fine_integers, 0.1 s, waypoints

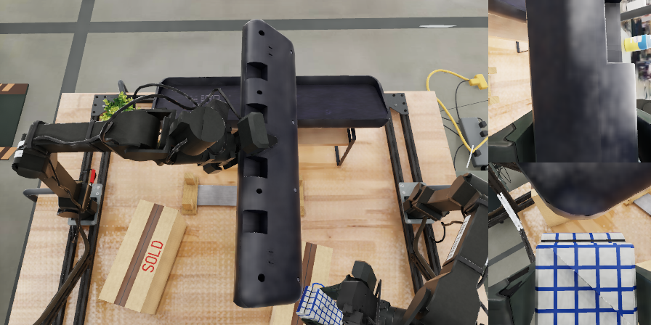R -268 -110 286, 24 80 -56, 86 -43 -26, 54. L 18 -21 371, 28 -82 -50, -9 -54 84, 56. Camera -305 13 1015, 41 0 -91, 0 -100 0
-26774,-11038,28597,-20319,-10727,-8574,5402,1793,-2068,37057,21130,700,3502,5590

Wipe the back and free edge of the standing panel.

-26206,-9019,27866,-19772,-10078,-9082,3986,1814,-2079,37007,21125,696,3532,3994
